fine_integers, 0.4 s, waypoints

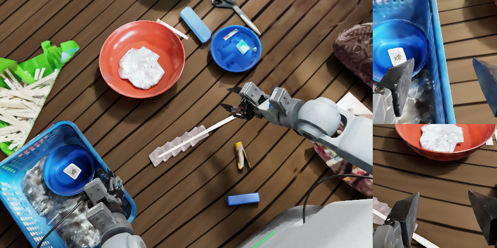R 412 -205 224, 71 29 -64, 39 -92 2, 50. L 438 217 236, 73 -8 -68, -7 -100 5, 56. Camera 216 79 1224, 19 -14 -97, -60 -80 0
41203,-20522,22438,-26538,-5553,-12580,5001,43795,21727,23568,28138,-747,12263,5621

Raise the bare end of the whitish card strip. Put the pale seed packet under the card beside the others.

39554,-22062,18058,-24707,-11723,-9611,3642,47706,25464,20940,30146,1320,7805,5396
